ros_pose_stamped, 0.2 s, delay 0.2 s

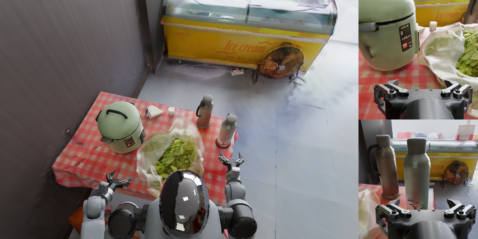R 425 -305 211, 93 -15 -34, -15 -99 1, 102. L 303 344 171, 78 -22 -58, -29 -96 -2, 102. Camera -130 13 1384, 56 0 -83, 0 -100 0
right_pose: {position: {x: 0.4246, y: -0.3054, z: 0.2113}, orientation: {x: 0.818, y: -0.059, z: 0.571, w: 0.047}}
right_gripper: {position: 0.1018}
left_pose: {position: {x: 0.3031, y: 0.3440, z: 0.1712}, orientation: {x: 0.880, y: -0.134, z: 0.453, w: 0.057}}
left_gripper: {position: 0.1018}

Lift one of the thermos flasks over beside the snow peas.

right_pose: {position: {x: 0.4719, y: -0.2860, z: 0.2264}, orientation: {x: 0.783, y: -0.114, z: 0.605, w: 0.086}}
